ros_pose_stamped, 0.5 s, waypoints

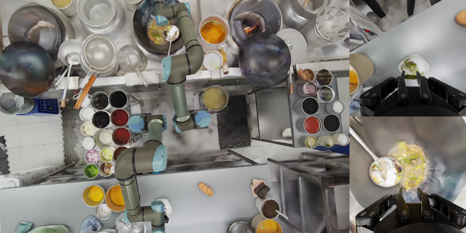R 816 -5 169, 24 -10 -97, 59 81 6, 46. L -650 125 180, -13 5 -99, -43 -90 1, 37. Camera -14 -1 1349, 4 -3 -100, -8 -100 3
right_pose: {position: {x: 0.8158, y: -0.0046, z: 0.1685}, orientation: {x: 0.311, y: 0.942, z: -0.010, w: 0.130}}
right_gripper: {position: 0.0461}
left_pose: {position: {x: -0.6502, y: 0.1249, z: 0.1798}, orientation: {x: -0.973, y: 0.221, z: 0.071, w: 0.009}}
left_gripper: {position: 0.0367}

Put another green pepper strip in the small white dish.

right_pose: {position: {x: 0.8375, y: 0.0178, z: 0.1325}, orientation: {x: 0.292, y: 0.940, z: -0.027, w: 0.174}}
right_gripper: {position: 0.0463}
left_pose: {position: {x: -0.6678, y: 0.1042, z: 0.1478}, orientation: {x: -0.977, y: 0.189, z: 0.100, w: 0.017}}
left_gripper: {position: 0.0363}
